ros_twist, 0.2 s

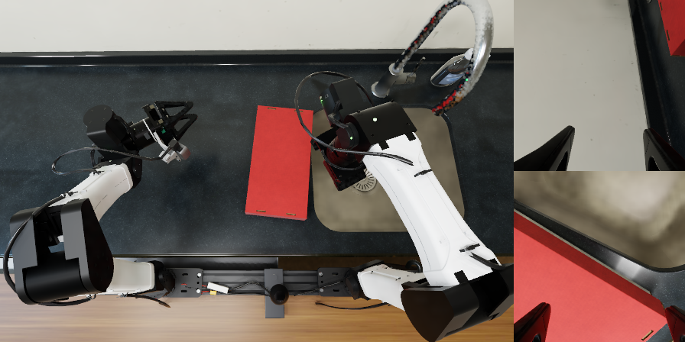R 278 -162 171, 10 1 -100, -88 -46 -9, 77. L 402 168 186, 54 -84 -9, -4 9 -100, 50. Camera 90 1 780, 26 1 -96, 0 -100 -1

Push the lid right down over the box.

right_twist: {linear: {x: -0.014, y: -0.028, z: 0.016}, angular: {x: 0.00, y: -0.04, z: 0.07}}
right_gripper: {position: 0.077}
left_twist: {linear: {x: 0.002, y: -0.001, z: 0.000}, angular: {x: 0.00, y: 0.00, z: 0.00}}
left_gripper: {position: 0.050}
